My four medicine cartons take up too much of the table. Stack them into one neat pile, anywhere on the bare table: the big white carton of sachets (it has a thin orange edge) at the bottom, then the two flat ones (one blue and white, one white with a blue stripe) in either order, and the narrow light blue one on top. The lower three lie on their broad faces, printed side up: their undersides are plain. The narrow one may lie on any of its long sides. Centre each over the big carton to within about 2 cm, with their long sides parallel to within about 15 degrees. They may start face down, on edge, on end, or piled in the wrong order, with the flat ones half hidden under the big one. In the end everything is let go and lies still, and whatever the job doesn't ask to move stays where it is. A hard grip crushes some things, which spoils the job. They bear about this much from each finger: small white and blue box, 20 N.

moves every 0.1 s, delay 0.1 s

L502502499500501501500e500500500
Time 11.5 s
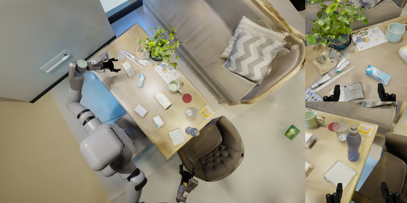C583 R564768169536559572589500455071e469759102 L439770350577557528533501406070e356774275

L509509495501504502500e500499501
L519518488501508503500e500499503
L526527481501512505500e500498504
L532534473502515507500e501497506
L535540466502518507500e501497507
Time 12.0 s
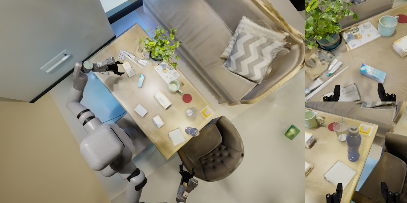C583 R564768169536559572589500455071e469759102 L449780343576562518518506402070e356774276

L537545456501521507500e501496508
L534549449501522507500e501496508
L531550441501524506500e501495508
L526549434500525505500e501495508
L519547431499524504500e501495508
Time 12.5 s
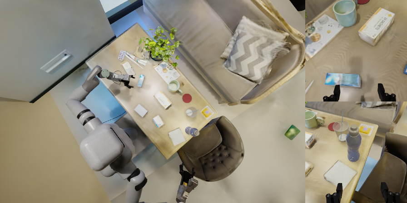C583 R564768169536559572589500455071e469759102 L465802320572569492481508402070e357772279

L512544429498523503500e501495507
L505540429497521503500e500495507
L499534434496519502500e500496506
L495527441496517501500e500496505
L493521451496514501500e500497504
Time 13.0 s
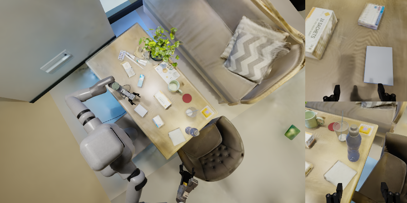C583 R564768169536559572589500455071e469759102 L470822286560571463446503416070e357770282

L493515463497510500500e500498503
L496508479499506500500e500498502
L497504492e500499501
L499500498
hold
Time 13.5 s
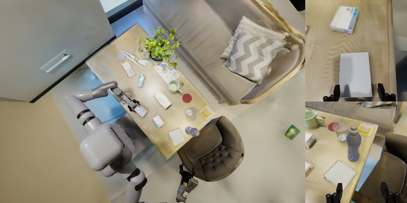C583 R564768169536559572589500455071e469759102 L469827273555570454436500423070e357769284

hold
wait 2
L504501496500500500471
L509502493500500500471
L513502490499500500481
L514502490
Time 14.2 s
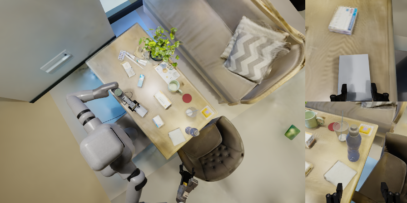C583 R564768169536559572589500455071e469759102 L471828271554570454435500424042e359771284

L513502491
L513502491
L513502491
L510502493
L510502493
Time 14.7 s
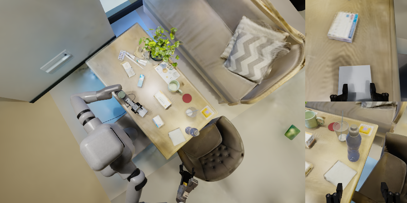C583 R564768169536559572589500455071e469759102 L476829267554570453435500424042e363776283

L512503492
L513502491
L513502491
L513502491
L513502490
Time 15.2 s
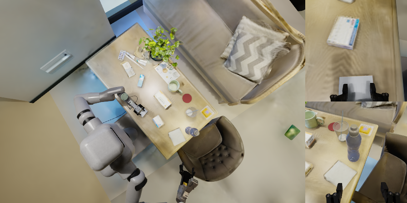C583 R564768169536559572589500455071e469759102 L482830263554570454435500424042e368779282

L513502490
L510502493
L510502493
L511503492
L513502490
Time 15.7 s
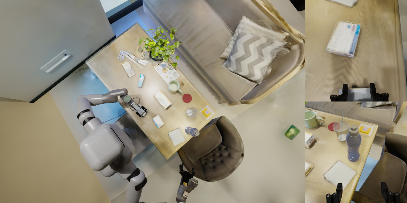C583 R564768169536559572589500455071e469759102 L487832259554570454435500424041e373783281

L513502490
L513502490
L513503491
L513502491
L510501493
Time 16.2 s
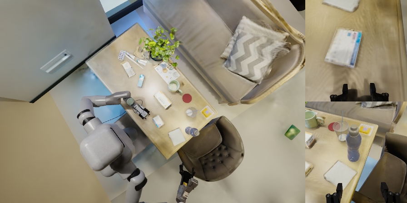C583 R564768169536559572589500455071e469759102 L494833255554570454436500424041e378786280

L505506496
L502513499
L500516500
L499514499
L496511502
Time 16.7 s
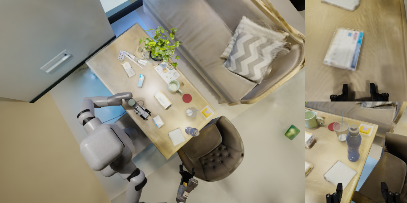C583 R564768169536559572589500455071e469759102 L495838254555570454435500424041e379788279

L492508505
L491505510500496500500
L492503513500493500500
L491501512500493500500
L491501513500493501500
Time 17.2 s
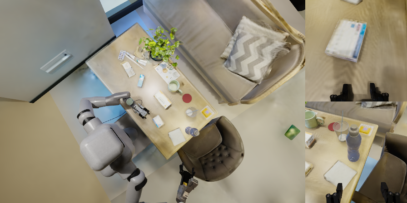C583 R564768169536559572589500455071e469759102 L491840258558569457441500419041e375786277

L491501513500493501500
L493501510500495500500
L492502509500494500500
L491501511500492500500
L490501511500492501500
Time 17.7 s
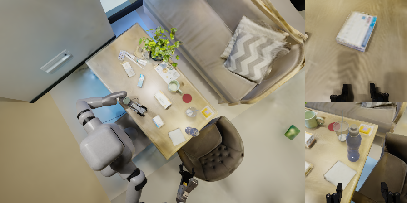C583 R564768169536559572589500455071e469759102 L488840263563569464449500414041e369785274

L489502511500492501500
L490502511500492501500
L489502510500493501500
L489501510500492500500
L488501510500492500500
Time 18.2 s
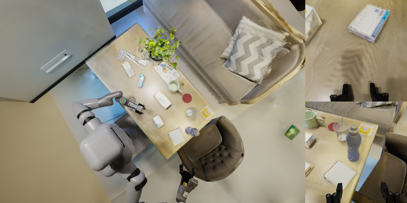C583 R564768169536559572589500455071e469759102 L483840270567569474463501407041e362782269

L488501509499492501500
L489501509499492500500
L489501509500492500500
L488502508500492501500
L487501507499492501500
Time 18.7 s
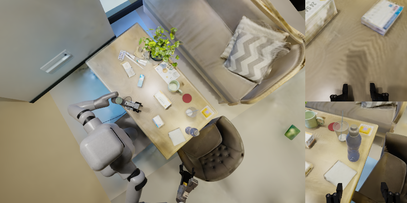C583 R564768169536559572589500455071e469759102 L477840274570569482475501403041e357779264

L487501507499492500500
L488501507500492500500
L487502507500492500500
L486501506499492500500
L486502506499492501500
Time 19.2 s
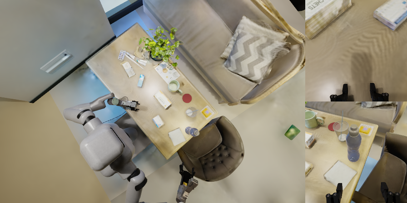C583 R564768169536559572589500455071e469759102 L471840278572569493490500400041e351776255

L486501506500492501500
L487501506500492500500
L486501505499492500500
L486502505499492501500
L487501504500492501500
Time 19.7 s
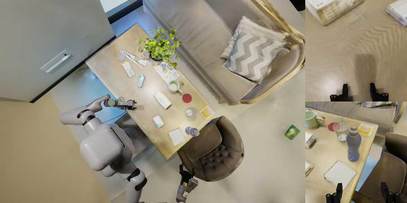C583 R564768169536559572589500455071e469759102 L465840281572569502502500400041e348772248

L488501503500493500500
L489501503499494500500
L491502503499494500500
L494501502500496500500
L496501500
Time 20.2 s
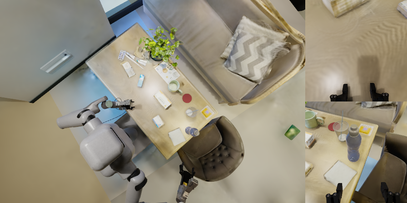C583 R564768169536559572589500455071e469759102 L460840282572569509513500401041e346769242

L503487501
L510473502e500501507
L510478501
L505492502
hold
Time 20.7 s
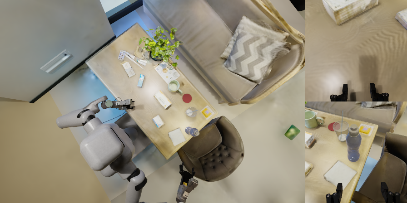C583 R564768169536559572589500455071e469759102 L462833283571569510514500401041e345769243

hold
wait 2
L495498500504507498510
L490496501508513496510
L485499502510515497507
L485500501511515498500
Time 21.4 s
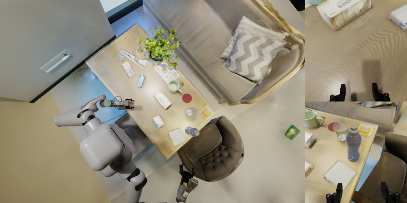C583 R564768169536559572589500455071e469759102 L460831283576564506499510400051e342764247

L484500501511514497500
L484500501510514497500
L483501501510514498500
L484500501511514497500
L484501501511514497500
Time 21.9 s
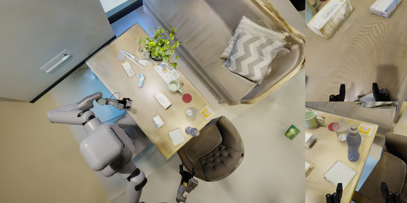C583 R564768169536559572589500455071e469759102 L454830283580559498477529407051e338755252

L483501502512514497500
L484500503512513496500
L483500502512512496500
L483500502512512497500
L484500502512512497500
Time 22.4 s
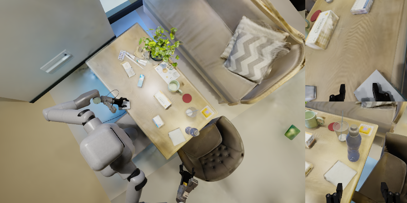C583 R564768169536559572589500455071e469759102 L447829284583555491458551425051e336749255

L490501502507507498500
L489501502507506498500
L486499502511509497500
L489500502508506498500
L489500502508506497500e500504487
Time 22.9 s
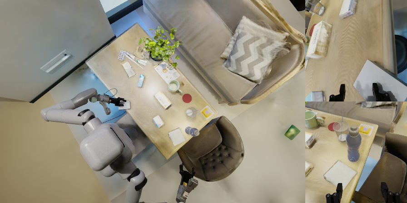C583 R564768169536559572589500455071e469759102 L441828284584553487450565443051e335747254

L486499502511508496500e500506483
L490499505508504497500
L490498504508504497500
L487498502511507496500
L488499503509505497500
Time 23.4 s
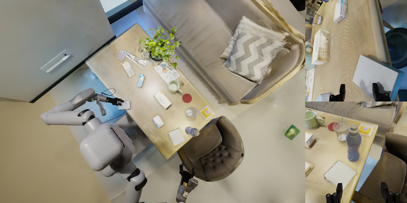C583 R564768169536559572589500455071e469759102 L435828284585550484448576462051e335749248

L489499504508504497500
L489498503510505496500
L489499504510504496500
L494499503505501498500e497492503
L490493503508502496500e495485504
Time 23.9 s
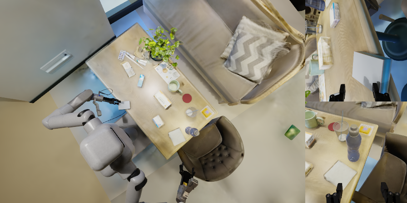C583 R564768169536559572589500455071e469759102 L430827285586548485450584480051e336751242

L482489498513507495500
L479487502514505495500
L479486504515503494500
L487492502509502497500
L494499500
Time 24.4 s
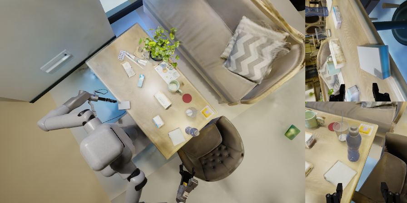C583 R564768169536559572589500455071e469759102 L422821286590543489457590505051e334745240

hold
hold
hold
L500506496499500498500
L501511494499500496500
L501514494499501495500
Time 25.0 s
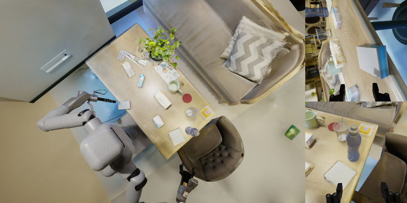C583 R564768169536559572589500455071e469759102 L422823285591541488460591505051e335745240

L502513494499501495500
L502514494498501495500e505516502
L502514494498501495500e505516503
L502511496499500496500
L501511495499500496500
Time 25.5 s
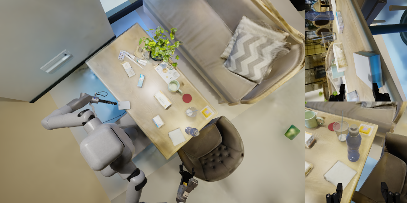C583 R564768169536559572589500455071e469759102 L422828282593533486467594505051e336751242

L502512494499500495500
L502514494499501495500
L502514494499501495500
L502514495499501495500
L502514494499501495500
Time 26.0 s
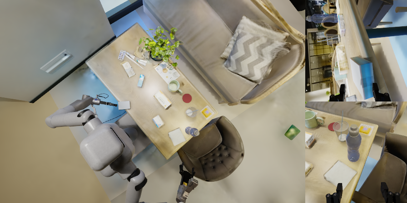C583 R564768169536559572589500455071e469759102 L423834279596524484476597504051e338757245

L502512495499501496500
L507508496
L512505498e502503506
L515503497e501502505
L513502496
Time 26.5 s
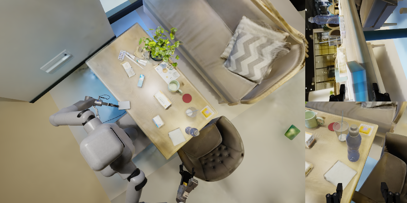C583 R564768169536559572589500455071e469759102 L426839277597520484480598503051e341762248

L512501497
L511501498
L508496498500499499494
L505491499500499499494
L503489499500500500487
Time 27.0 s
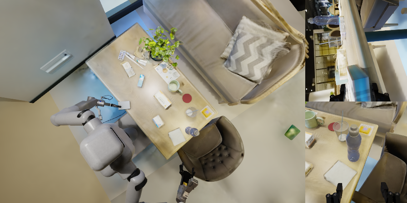C583 R564768169536559572589500455071e469759102 L431839276597520484481598504048e341763248

L503489499500500500487
L502493499500500500487
L500498499499500500487e498496503
L500500500499500500487e499498504
L499501499500500501487
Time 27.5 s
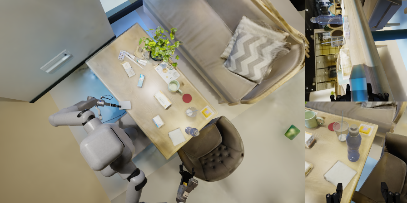C583 R564768169536559572589500455071e469759102 L432835276597519484481598503028e340761247

L499501499500500500487
L500501500500500500494
L500501500500500500494
L500490500500500500494
L500480500500500500504
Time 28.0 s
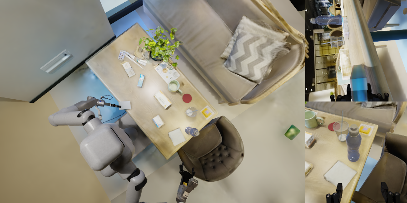C583 R564768169536559572589500455071e469759102 L432834276597520484480598503026e340760247

L509478503493498503500
L517481506487496506500
L522480506486495506500
L522481506485495506500
L522480506485495506500e496492508
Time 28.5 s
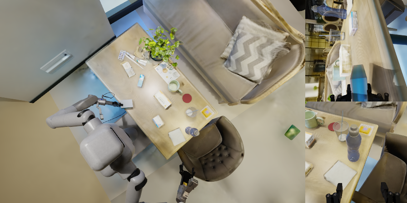C583 R564768169536559572589500455071e469759102 L440825279596526486472594479026e338756245

L523480507486495506500e494487519
L521483503486497507500
L521483504485496506500
L521482505485496506500
L521483504486497507500
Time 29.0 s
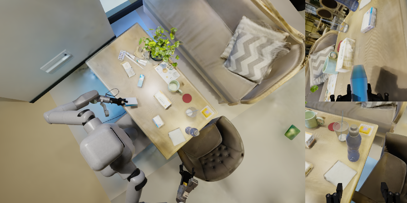C583 R564768169536559572589500455071e469759102 L450816283594531488467581452026e336752252

L522483504486497507500
L522482504485496507500
L522482504485496507500
L522482505486496507500
L523481506486496506500
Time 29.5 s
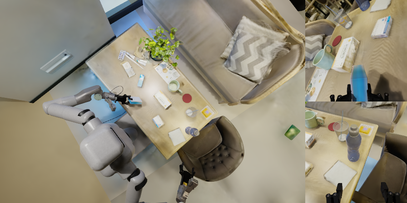C583 R564768169536559572589500455071e469759102 L461808287591539486464558427026e337747266

L523480506486496506500
L523480507486496506500
L524480507487496506500
L524480507487496506500
L524480506486496506500
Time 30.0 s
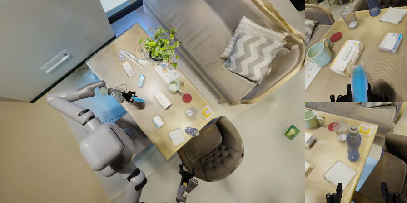C583 R564768169536559572589500455071e469759102 L472800291587545483467530410026e342746280

L523481507486496506500
L523481508487496506500
L523482510487495506500
L523482510486495506500
L514489507493498504500
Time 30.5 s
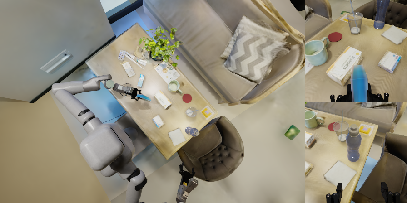C583 R564768169536559572589500455071e469759102 L483790294584548476474497403026e350744294

L504496505e505500505
Le499506498
hold
hold
hold
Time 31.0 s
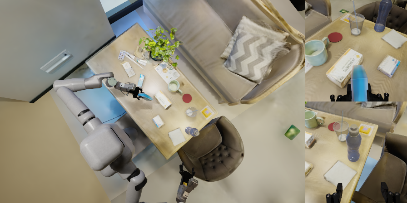C583 R564768169536559572589500455071e469759102 L485788295583550475475494403026e353742298

hold
L501501504499498500500e500502499
L503503512496494501500e501506499
L504507523491489502500e502511499
L506510532486485502500e505516499
L508515537482483503500e508521499
L510519537479482504500e513524501
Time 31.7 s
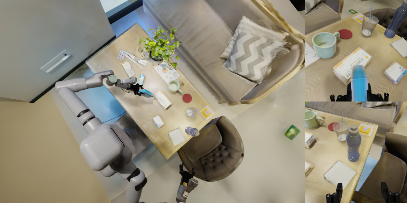C583 R564768169536559572589500455071e469759102 L487793307586549483496473404026e356748298

L513521534476482505500e517526503
L517523526473484505500e523527505
L522522516472488505500e529526507
L527520506472492506500e534523510
L531515497473495506500e538519512
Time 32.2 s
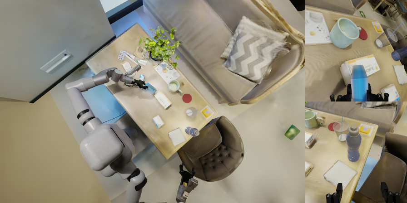C583 R564768169536559572589500455071e469759102 L493805318585549482522434428026e365759300

L534509490475499506500e541514513
L534503485477502506500e543509514
L533497484481503505500e542504514
L530493484485505504500e539499512
L526491485488506504500e535496511
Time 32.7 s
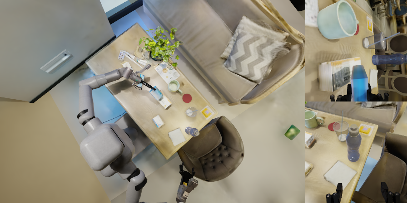C583 R564768169536559572589500455071e469759102 L509808311580545461530413462026e384764307

L521490489491505504500e530494509
L515491493494504502500e522494507
L509494496497502501500e513496504
L504497498e505498501
L502499499
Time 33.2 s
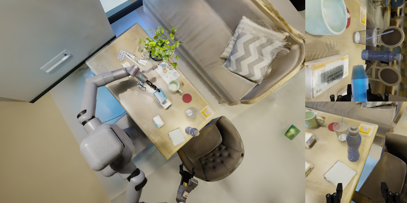C583 R564768169536559572589500455071e469759102 L517805307576542450532410471026e396763311

hold
hold
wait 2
L502505497499500498500
L505510496498500496500
L506514496496499496500
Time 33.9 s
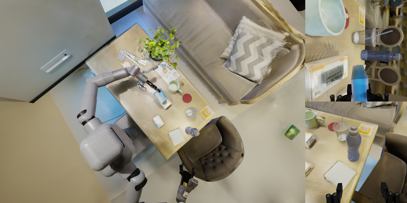C583 R564768169536559572589500455071e469759102 L518805307576540449529409472026e397763311

L506513496496499496500
L505513496497499496500e507504498
L504508498498499497500e504499501
L503510498498500498500
L505510497497500496500
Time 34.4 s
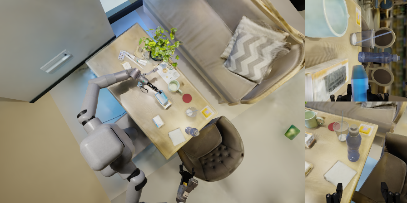C583 R564768169536559572589500455071e469759102 L520811305579532448523406477025e400766309

L506513496497499496500
L506515496497499496500
L505514495496499496500
L503510497497499498500
L501509498e505498501
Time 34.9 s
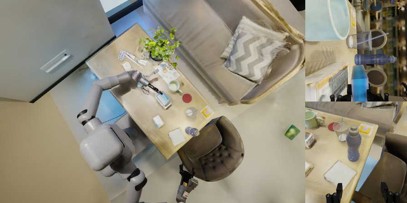C583 R564768169536559572589500455071e469759102 L523816303582523448516403482025e404770307

L500509500e505497502
L499509501
L500507501
L501503500500500500514
L500501500500500500505
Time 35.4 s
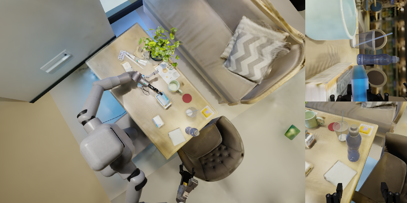C583 R564768169536559572589500455071e469759102 L523820303582523448516403482027e406770307

hold
hold
hold
hold
hold
L500501499506500504506
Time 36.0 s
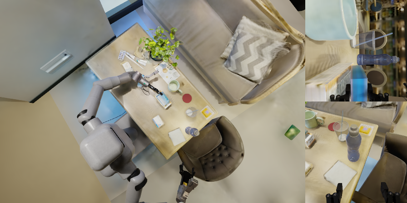C583 R564768169536559572589500455071e469759102 L523820303582523448516403482031e406770307

L501502499511500509506
L500499500513501510511
L500498500513501509508
L501497500513500509512
L501497500513500509508
